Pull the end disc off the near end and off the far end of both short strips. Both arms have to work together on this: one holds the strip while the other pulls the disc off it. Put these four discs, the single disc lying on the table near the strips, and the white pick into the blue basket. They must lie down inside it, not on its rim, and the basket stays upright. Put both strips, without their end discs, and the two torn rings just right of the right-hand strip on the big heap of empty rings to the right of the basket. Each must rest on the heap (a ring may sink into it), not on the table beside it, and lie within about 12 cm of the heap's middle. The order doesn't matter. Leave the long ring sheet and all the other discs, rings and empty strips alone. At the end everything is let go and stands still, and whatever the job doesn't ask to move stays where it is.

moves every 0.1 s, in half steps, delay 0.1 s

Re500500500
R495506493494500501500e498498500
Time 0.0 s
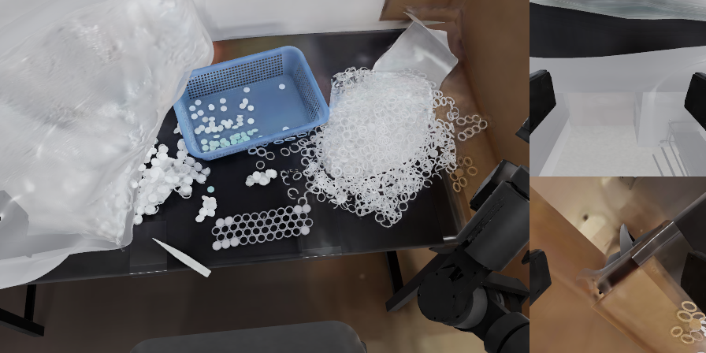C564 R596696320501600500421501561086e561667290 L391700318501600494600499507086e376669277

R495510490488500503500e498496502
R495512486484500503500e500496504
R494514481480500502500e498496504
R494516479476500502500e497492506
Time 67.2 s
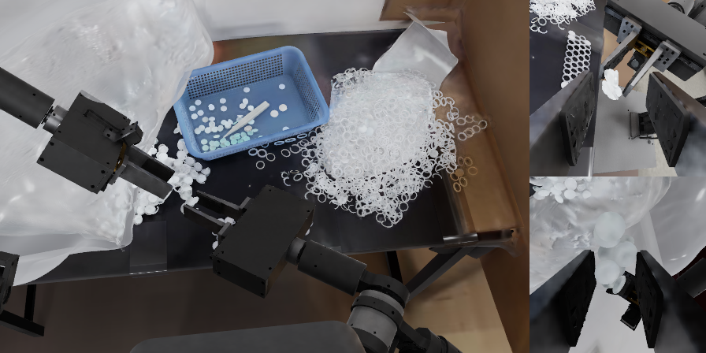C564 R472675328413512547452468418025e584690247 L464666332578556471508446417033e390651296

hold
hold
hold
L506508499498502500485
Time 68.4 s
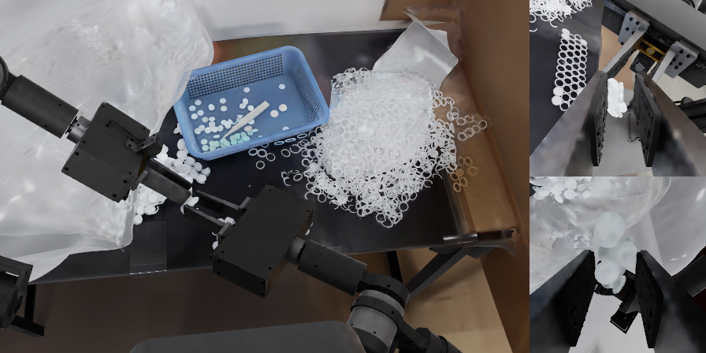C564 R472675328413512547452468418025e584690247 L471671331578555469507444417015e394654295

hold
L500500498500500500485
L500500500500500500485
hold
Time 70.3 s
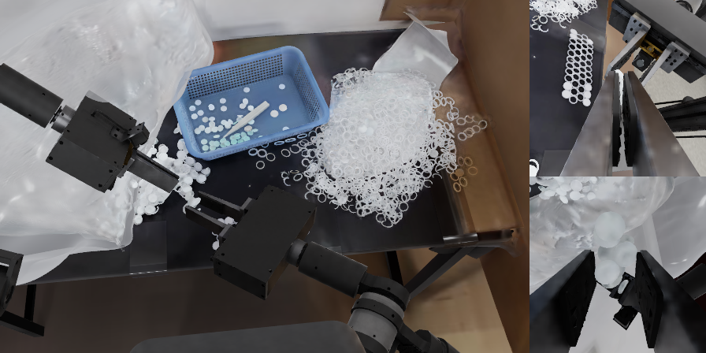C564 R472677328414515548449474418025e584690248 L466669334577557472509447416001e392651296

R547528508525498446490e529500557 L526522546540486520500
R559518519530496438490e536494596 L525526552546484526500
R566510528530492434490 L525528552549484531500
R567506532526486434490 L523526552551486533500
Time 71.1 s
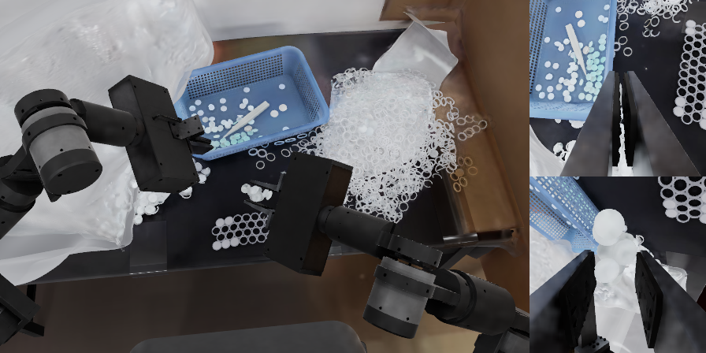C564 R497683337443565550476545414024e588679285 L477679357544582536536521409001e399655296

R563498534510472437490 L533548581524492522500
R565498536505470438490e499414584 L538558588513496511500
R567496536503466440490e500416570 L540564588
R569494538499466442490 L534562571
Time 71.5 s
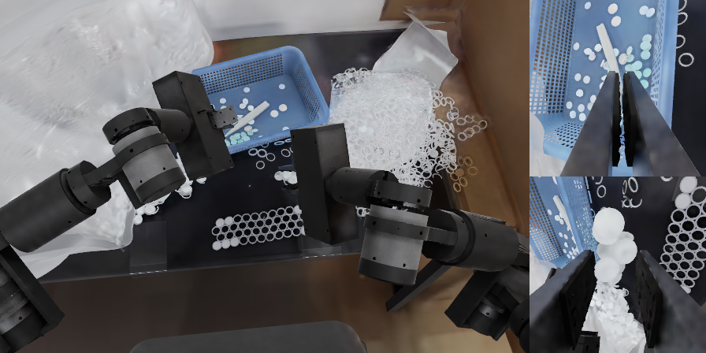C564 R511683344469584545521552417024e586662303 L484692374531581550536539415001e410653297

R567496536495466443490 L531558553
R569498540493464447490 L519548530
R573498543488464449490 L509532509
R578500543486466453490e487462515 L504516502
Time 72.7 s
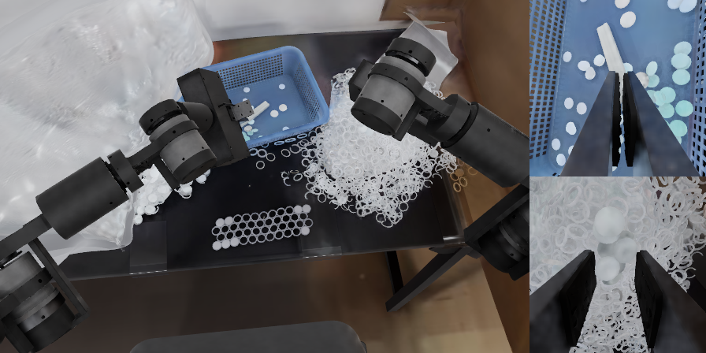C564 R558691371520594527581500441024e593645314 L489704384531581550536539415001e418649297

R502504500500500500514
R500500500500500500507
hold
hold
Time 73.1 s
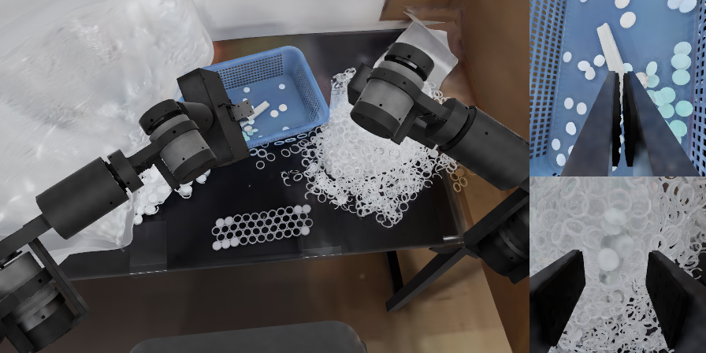C564 R558693372519594527582500442039e593646314 L489704384531581550536539415001e418649297

hold
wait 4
L500500500500500500516
L500500500500500500516
L500500500500500500505
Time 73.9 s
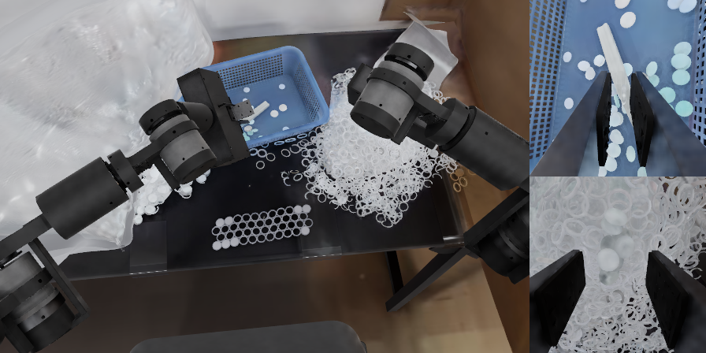C564 R558693372519594527582500442039e593646314 L489704384531581550536539415014e418649297

hold
hold
hold
R498480498 L498486496
R496462496 L495472491
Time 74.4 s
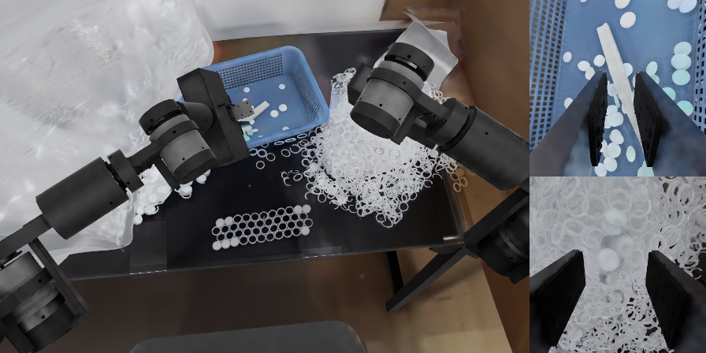C564 R558692372519594527581500442039e592646314 L489703384531581550536539415016e418649298

R489442491 L489450485500500500508
R483426488e465476507 L486432479500500500508
R483444490e456492500 L482434474500500500525
R483468492 L482444474500500500523
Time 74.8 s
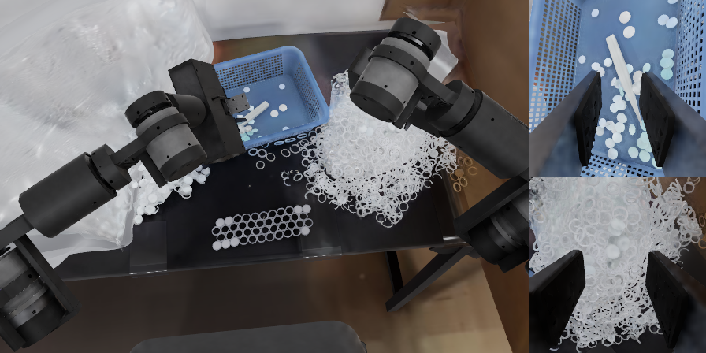C564 R557681370520594527581500442039e589641316 L488694381531581550535539415024e415649298

R490484495 L488460481500500500515
R496496498 L491476487500500502510
L497488494
hold
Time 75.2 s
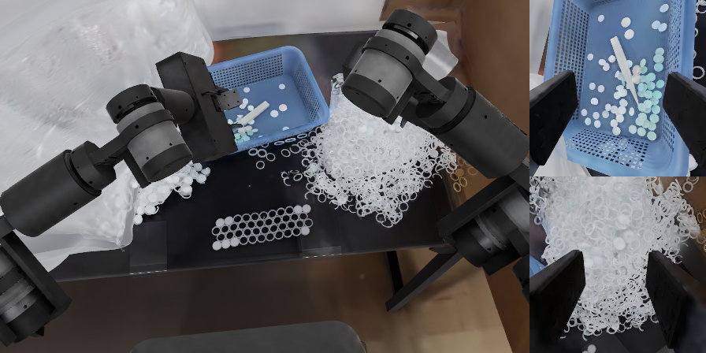C564 R554677369519594527582500442039e584641315 L485684376531581550535539415056e412647299

hold
hold
hold
hold
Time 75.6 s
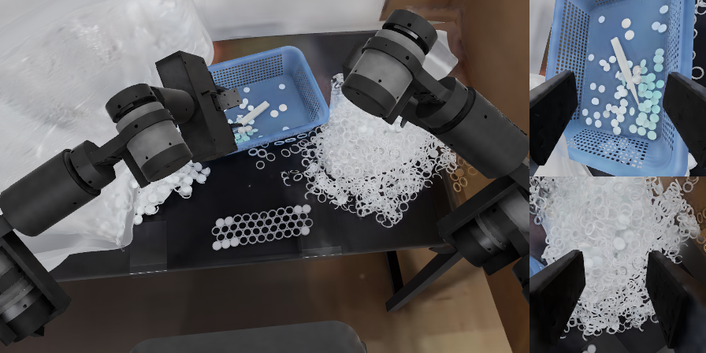C564 R554677369519594527582500442039e584641315 L485684376531581550535539415056e412647299

hold
hold
hold
hold
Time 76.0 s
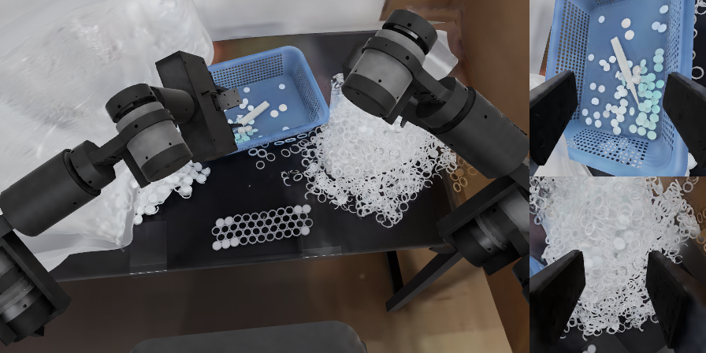C564 R554677369519594527582500442039e584641315 L485684376531581550535539415056e412647299

hold
hold
hold
hold
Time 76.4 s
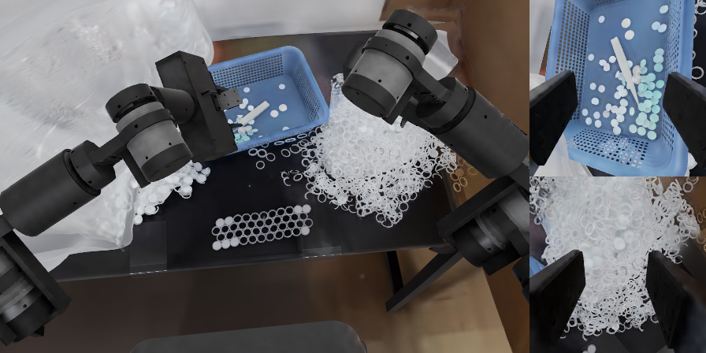C564 R554677369519594527582500442039e584641315 L485684376531581550535539415056e412647299

done
